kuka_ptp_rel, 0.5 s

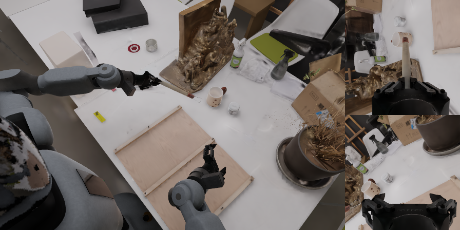R joints -1 39 -64 126 112 27 60, 515 -96 226, 81 17 -56, -18 -84 -51, 101. L joints 82 -18 -34 -119 21 23 37, 540 360 247, 80 -8 -60, -60 6 -80, 12. Camera 165 -216 1054, 32 41 -85, 79 -62 0

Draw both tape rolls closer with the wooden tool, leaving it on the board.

R: PTP_REL {A1 -2.35, A2 -8.90, A3 -0.47, A4 4.35, A5 -5.17, A6 -3.08, A7 -2.99}
R: GRIP(101.5)
L: PTP_REL {A1 -18.79, A2 8.58, A3 11.13, A4 11.04, A5 14.12, A6 -17.07, A7 13.77}
L: GRIP(0.0)
